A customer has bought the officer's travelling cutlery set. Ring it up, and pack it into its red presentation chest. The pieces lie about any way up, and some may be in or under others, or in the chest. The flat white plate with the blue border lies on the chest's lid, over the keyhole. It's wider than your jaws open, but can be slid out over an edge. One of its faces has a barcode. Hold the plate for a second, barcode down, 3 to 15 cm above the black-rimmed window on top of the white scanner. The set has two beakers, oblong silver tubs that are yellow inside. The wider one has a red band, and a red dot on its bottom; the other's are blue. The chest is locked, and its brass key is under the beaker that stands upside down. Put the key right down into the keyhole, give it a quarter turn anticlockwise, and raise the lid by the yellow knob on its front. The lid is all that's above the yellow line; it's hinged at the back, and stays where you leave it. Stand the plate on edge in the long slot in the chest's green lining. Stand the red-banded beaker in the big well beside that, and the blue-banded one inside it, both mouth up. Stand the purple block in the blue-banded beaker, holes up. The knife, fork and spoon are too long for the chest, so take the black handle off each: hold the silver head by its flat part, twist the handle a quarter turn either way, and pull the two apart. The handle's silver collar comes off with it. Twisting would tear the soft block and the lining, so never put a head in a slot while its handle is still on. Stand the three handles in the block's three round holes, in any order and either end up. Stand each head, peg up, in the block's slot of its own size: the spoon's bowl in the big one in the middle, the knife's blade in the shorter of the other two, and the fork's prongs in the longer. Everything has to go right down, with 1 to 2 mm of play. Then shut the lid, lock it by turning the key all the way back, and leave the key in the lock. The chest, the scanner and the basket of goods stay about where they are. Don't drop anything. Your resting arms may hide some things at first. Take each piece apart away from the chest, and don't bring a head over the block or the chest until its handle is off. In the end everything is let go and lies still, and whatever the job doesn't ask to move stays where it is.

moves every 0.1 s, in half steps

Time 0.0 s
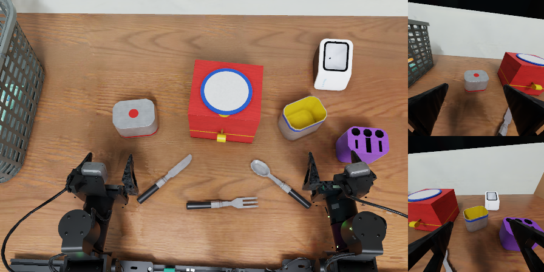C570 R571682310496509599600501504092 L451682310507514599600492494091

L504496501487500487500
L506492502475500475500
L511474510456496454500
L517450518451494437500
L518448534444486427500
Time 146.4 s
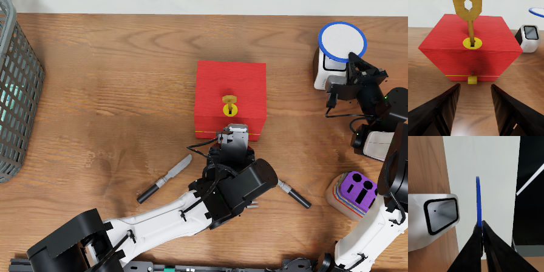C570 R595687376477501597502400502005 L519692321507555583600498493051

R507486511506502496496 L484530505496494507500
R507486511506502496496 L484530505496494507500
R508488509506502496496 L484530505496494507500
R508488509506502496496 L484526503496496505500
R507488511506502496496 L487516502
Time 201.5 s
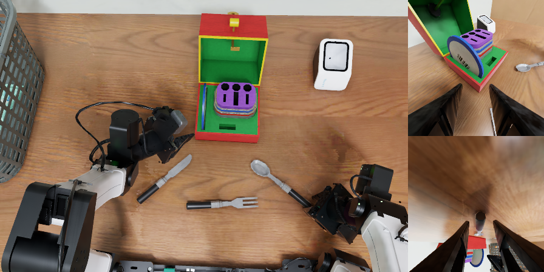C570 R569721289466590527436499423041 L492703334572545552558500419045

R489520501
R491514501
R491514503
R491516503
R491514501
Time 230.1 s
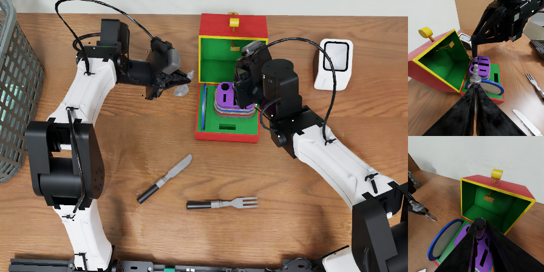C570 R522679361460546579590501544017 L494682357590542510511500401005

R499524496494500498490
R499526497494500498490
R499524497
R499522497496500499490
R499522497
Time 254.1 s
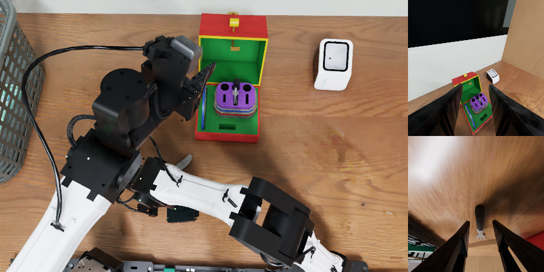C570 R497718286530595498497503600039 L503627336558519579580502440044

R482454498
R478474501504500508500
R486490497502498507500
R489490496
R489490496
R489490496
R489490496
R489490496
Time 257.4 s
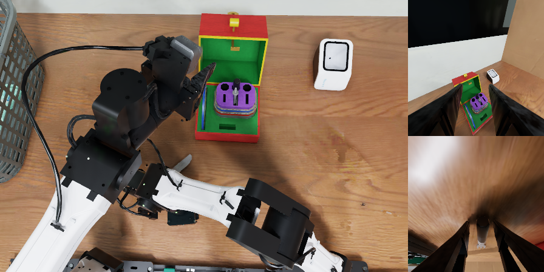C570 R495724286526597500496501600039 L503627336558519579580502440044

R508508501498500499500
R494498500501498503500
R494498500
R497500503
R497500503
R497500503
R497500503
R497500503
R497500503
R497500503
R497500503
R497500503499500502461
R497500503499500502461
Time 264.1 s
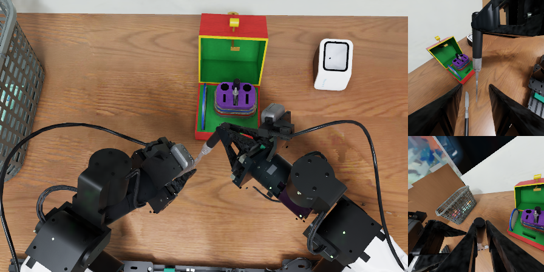C570 R510642309431514571566551555017 L495656298566551555559509420044

hold
L509508505497500501500
L520518511
L516516510
L511516510496496501500
L511510512
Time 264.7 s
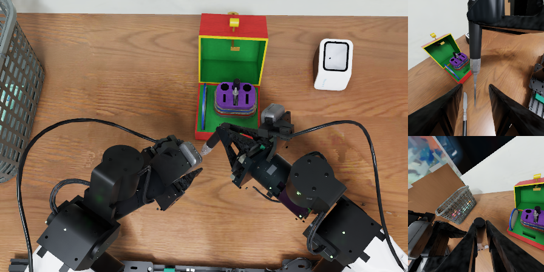C570 R510642309431515571567551555017 L498660300566552554559508420044

L513508511
L508508507
L508506509
L508504509
L509506509
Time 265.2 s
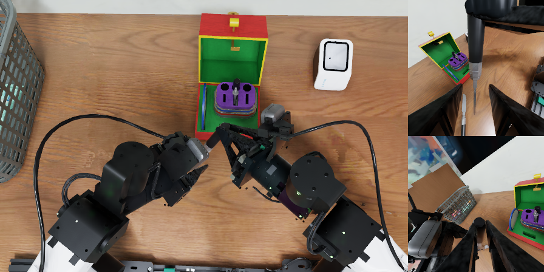C570 R510642309431515571567551555016 L501662302566553553560507420044

L509508509
L508506509
L503502505
hold
L500496500
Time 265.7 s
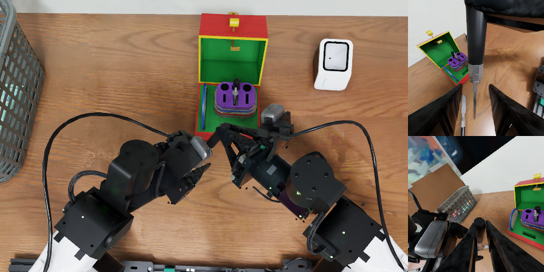C570 R510642309431515571567551555016 L502663303565554554560507420044

L500496500
L500496500
L499496502
L499496502
L500496500
L500496500
L500496500
L500496500
L500496500
L500496500
L500496500
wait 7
L500498500500500500460
L499498502500500500460
R500500500502494501490 L500498500497506497479
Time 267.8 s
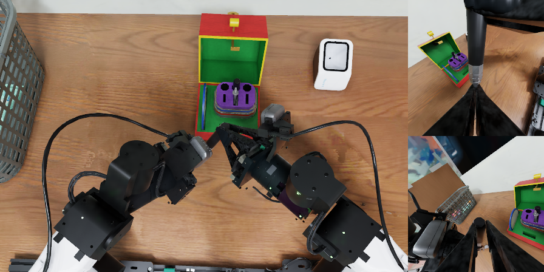C570 R510642309431514571567551555017 L502663303565553554560507420005

R500498500506488502490 L500498500493512496495
R499498497511480504490 L503500499489522494500
R499500497513472504490 L503498497487530494500
R498494493517466506490 L504494495486534491496
R498490493521462507490 L504488493485538489496
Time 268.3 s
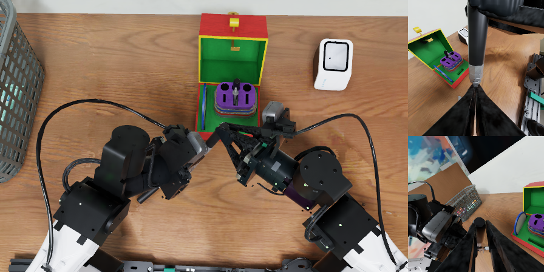C570 R509644309421507561556550566017 L502664303573555541550498414005

R499490491521460507490 L505490491484542486496
R499492489523458508490 L505490491482546484496
R499492489523458508490 L506488489482548484496
R500492487523458506490 L506488487485548482496
R501490490523460506490 L506486489485546480496
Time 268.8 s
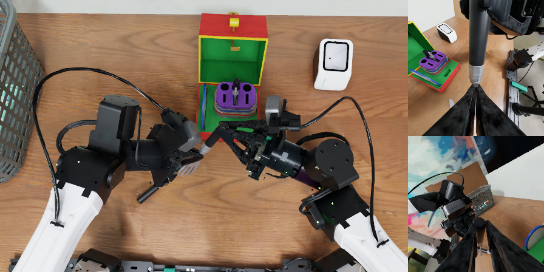C570 R509644309408493539533543584017 L501664303583554513528481406005

R502490488521460507490 L506484489488546479496
R503490491519464506490 L508484490491542478496
R503492492517468506490 L509486492491538476496
R503492497516474503490 L508486496492532478496
R504494501514480503490 L506488502496528482496
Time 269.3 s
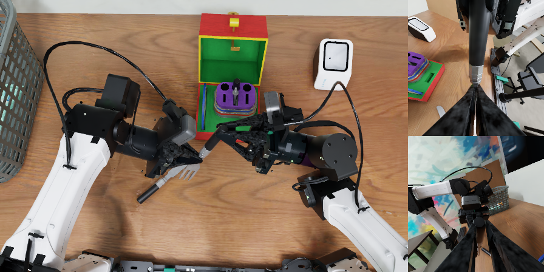C570 R509643307402484515509534594017 L501664301587548487504467406005

R507486504513490504490 L505492504501518485496
R507478511511500504490 L502494507505510491496
R508468513511506506490 L496498505501506496496
R511462518514508509490 L494506504497506501496
R512454521514514509490 L492510506501500504496
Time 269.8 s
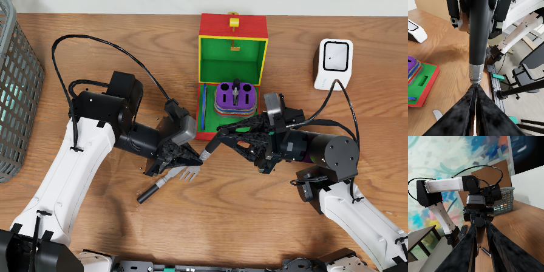C570 R509643306402483508503529596017 L501664300587546480497466406005

R515452526509520509490 L490520505499494508496
R515448526513518511490 L487524502495498509496
R516442522519514513490 L487522496491502509496
R516442522518516510490 L488522498493500508496
R513450525508518507490 L491522503500496506496
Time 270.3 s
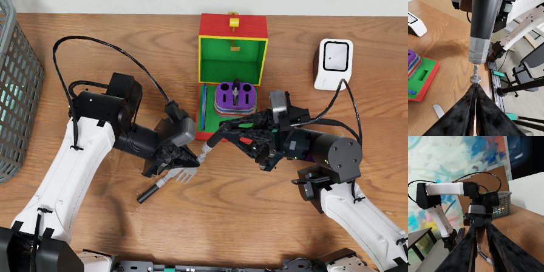C570 R510640307403480512506527596017 L500667300584550481499465406005

R512462521505510504490 L493512502500500500496
R512462515511504506490 L495502496495504496496
R510466514508504503490 L498494499501500492496
R506478515499506497490 L500494506505496491496
R506484513497500497490 L501492504504498487496
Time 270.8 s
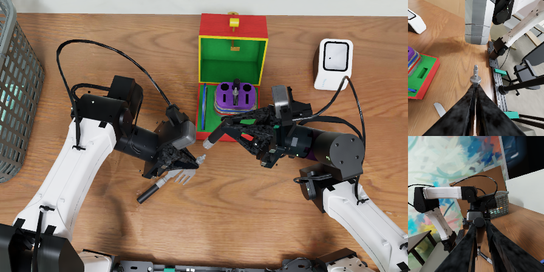C570 R511639309403480515509530595017 L499670300583552480499465406005

R508474507508496501490 L499486497499502485496
R509472505506496500490 L501482498499502483496
R508480509497496495490 L501484503504498480496
R507478511497498495490 L499488504504496480496
R510466508503496497490 L496490501502496482496
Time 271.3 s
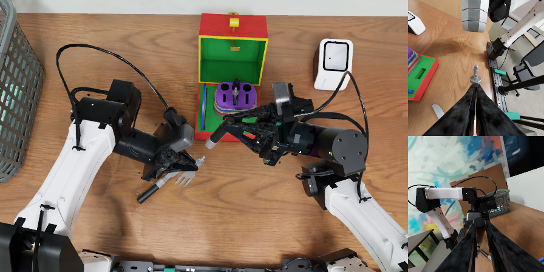C570 R512639309402482513507531595017 L499671299585549480498465406005

R511456506507498498490 L496486499504498482496
R511458506506498500490 L498486499506498483496
R509462503506498500490 L497486501506498483496
R508472503504498499490 L499482502505498485496
R508482503503500499490 L501480503504498487496
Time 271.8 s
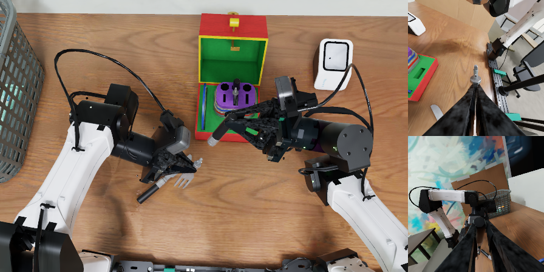C570 R512636309402483511505531595017 L498672298586547480497466406005

R508488503 L501480503503498486496
R507486504 L501480503503498486496
R507486504 L501480503502498488496
R507486504 L501482503502498488496
R507486504 L499482502502498488496
R507486504 L499482502502498488496
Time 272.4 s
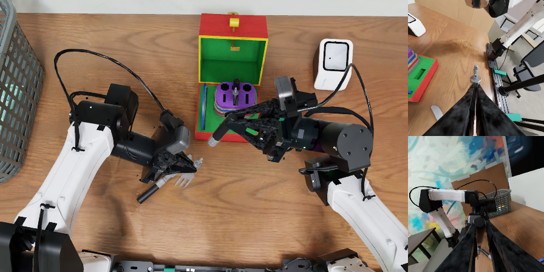C570 R513636310402483511505531595017 L498672298586546480497466406005

R507486504 L501482503502498488496
R506486502 L501482504502498488496
R502486501 L501482503502498488496
R502486501 L501482504502498488496
R500488500 L501482503502498488496
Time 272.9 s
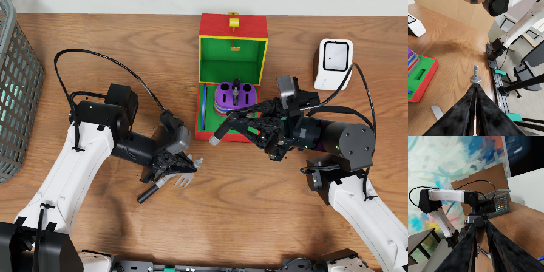C570 R513636310402483511506531595017 L498672298586546480497466406005

R500490500 L501482504502498488496
R500490500 L501482503502498488496
R500490500 L501482503502498488496
R500490500 L501482503502498488496
R500490500 L499482502502498488496
R500490500 L499482502502498488496
R500494500 L501484503501498490496
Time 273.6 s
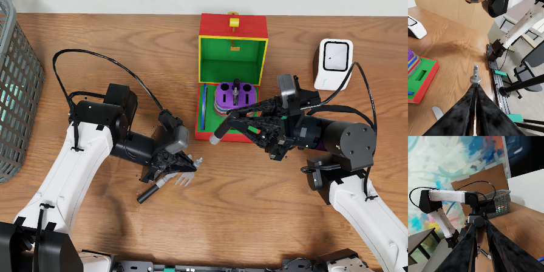C570 R513635310402483511506530595017 L498671299587545481496467406005

L501486503501498492496
L499488502501498492496
L499488502500498494496
L499488502500498494496
L499488502500498494496
L499488502500498494496
L499488502500498494496
L502488501500500494496
L502492501
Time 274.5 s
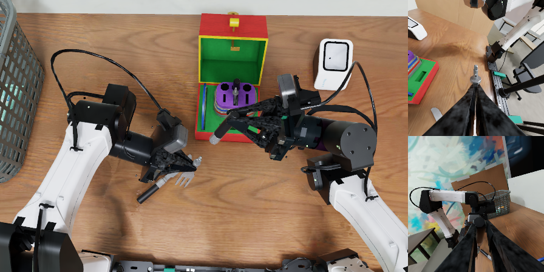C570 R513635310402483511506530595017 L498670299588543481496467406005

L501494503
L501496503
L501496504
L501496504
R506502525497510501490 L498500531507498498496
R513506551497520501490 L497502558511496497496
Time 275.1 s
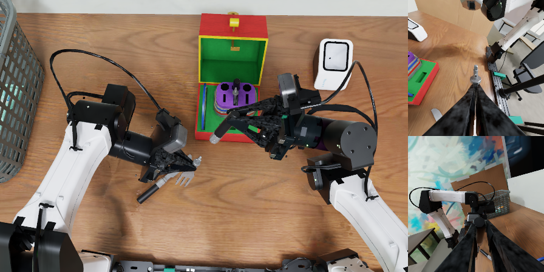C570 R514634311402483513507530595017 L498670300589542482496468405005

R525526589496540494490 L495508602520494498496
R533546616494558487490 L495512633524492498496
R539562629501572477490 L497516649526492498496
R544564633510578470490 L496518651525490500496
R548564640512584464490 L502526651523492499496
